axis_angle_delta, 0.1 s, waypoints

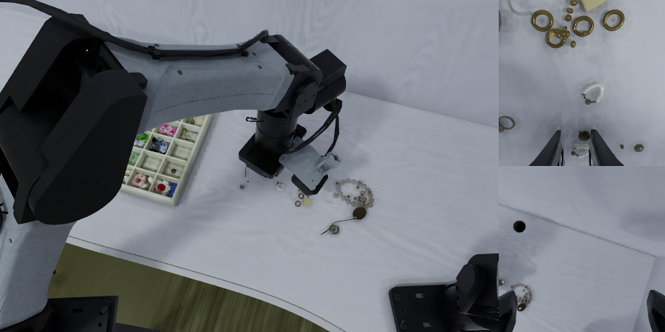R 276 -358 306, 46 -2 -89, 0 -100 2, 98. L 244 -39 19, 0 -1 -100, -79 61 -1, 22. Camera -34 27 567, 46 -5 -89, -4 -100 3

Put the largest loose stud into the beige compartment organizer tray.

right position: 0.0 0.0 0.0
left position: -0.3 0.5 -0.7; rotation: 0.82 0.55 0.12 1.6; gripper: 2.2
